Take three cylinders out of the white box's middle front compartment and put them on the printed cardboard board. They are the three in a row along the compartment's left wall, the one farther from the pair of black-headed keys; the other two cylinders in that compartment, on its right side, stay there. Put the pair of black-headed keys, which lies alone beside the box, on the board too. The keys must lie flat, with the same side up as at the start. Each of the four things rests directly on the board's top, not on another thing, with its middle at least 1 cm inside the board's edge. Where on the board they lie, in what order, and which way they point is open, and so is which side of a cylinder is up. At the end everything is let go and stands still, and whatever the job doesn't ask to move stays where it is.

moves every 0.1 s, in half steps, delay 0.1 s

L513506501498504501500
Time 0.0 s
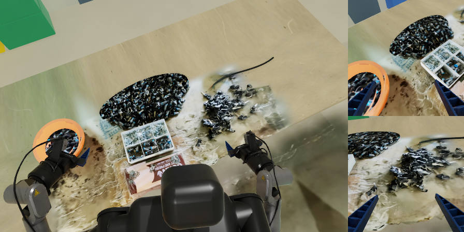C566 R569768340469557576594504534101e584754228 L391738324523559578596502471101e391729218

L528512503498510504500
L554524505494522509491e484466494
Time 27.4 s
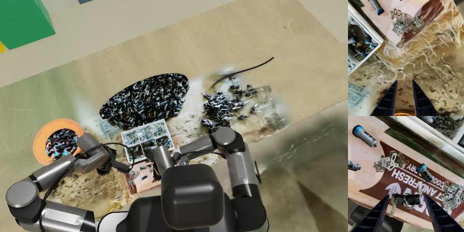C566 R481800306492599507564500577061e546714316 L418778309500600500466500406024e384679263

hold
R502486499
R503472498
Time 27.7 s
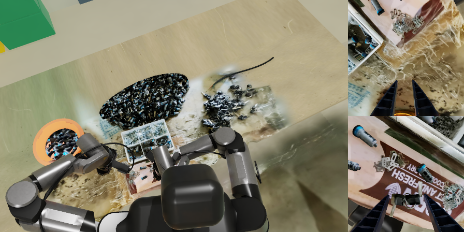C566 R481800306492599507564500577061e546713316 L418778309500600500466500406024e384679263

R502444496
R505424497
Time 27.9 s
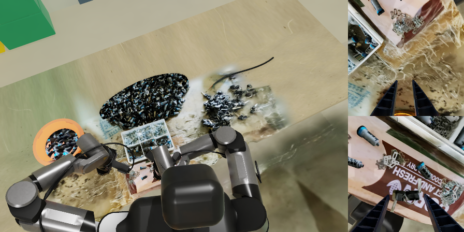C566 R482795305493600506564500577061e547710317 L418778309500600500466500406024e384679263

R502416499
R503420501
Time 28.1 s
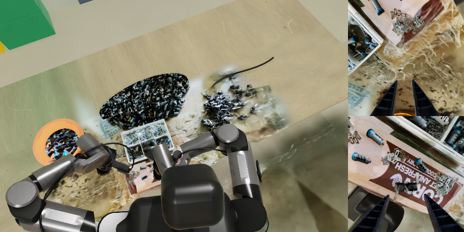C566 R482789305493600506564500577061e548707318 L418778309500600500466500406024e384679263

R502440499e503436508
R500460500e501448504
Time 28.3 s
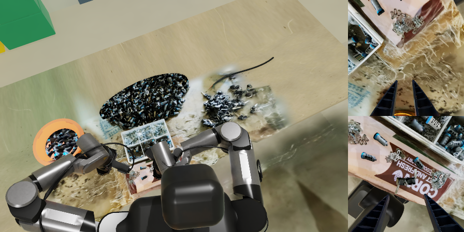C566 R483780304492599506564501577061e548701319 L418778309500600500466500406024e384679263

R501482504
R501494502
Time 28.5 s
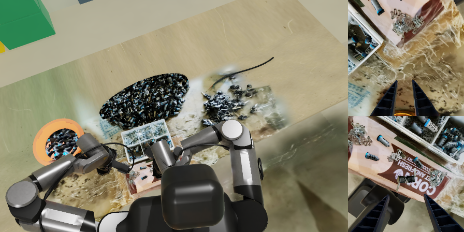C566 R483778305492599507564500577061e548698319 L418778309500600500466500406024e384679263

hold
hold
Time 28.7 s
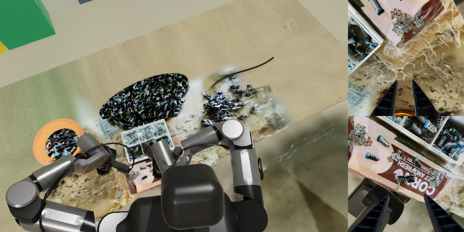C566 R483778305492599507564500577061e548698319 L418778309500600500466500406024e384679263

hold
hold
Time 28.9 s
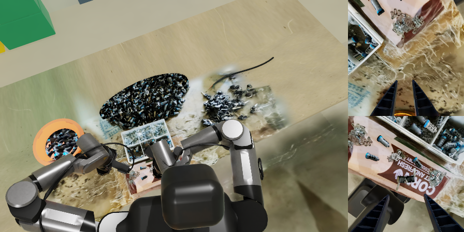C566 R483778305492599507564500577061e548698319 L418778309500600500466500406024e384679263

hold
hold
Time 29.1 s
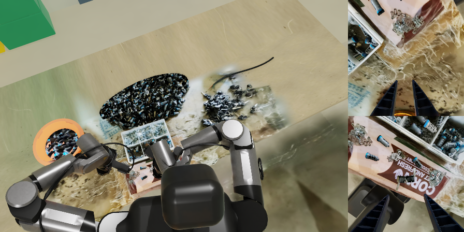C566 R483778305492599507564500577061e548698319 L418778309500600500466500406024e384679263

hold
hold
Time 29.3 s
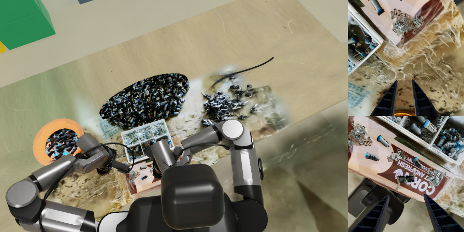C566 R483778305492599507564500577061e548698319 L418778309500600500466500406024e384679263

hold
hold
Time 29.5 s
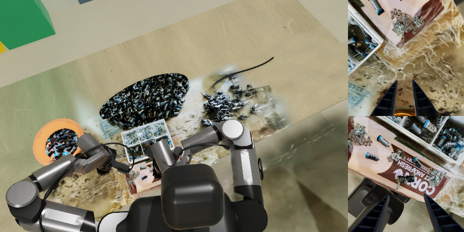C566 R483778305492599507564500577061e548698319 L418778309500600500466500406024e384679263

hold
hold
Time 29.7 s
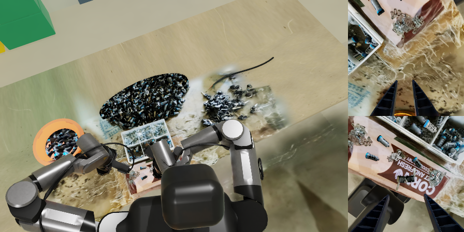C566 R483778305492599507564500577061e548698319 L418778309500600500466500406024e384679263

done
